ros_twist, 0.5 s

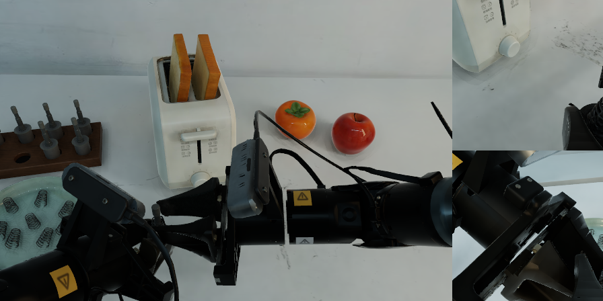R 272 84 169, 9 98 -17, 100 -9 -2, 29. L 274 97 134, 70 -51 -51, -59 -81 0, 26. Camera 19 29 507, 73 -2 -68, -1 -100 2

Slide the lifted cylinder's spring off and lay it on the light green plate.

right_twist: {linear: {x: -0.001, y: 0.001, z: 0.001}, angular: {x: -0.01, y: 0.00, z: -0.01}}
right_gripper: {position: 0.010}
left_twist: {linear: {x: 0.000, y: 0.000, z: 0.000}, angular: {x: 0.00, y: 0.00, z: 0.00}}
left_gripper: {position: 0.000}
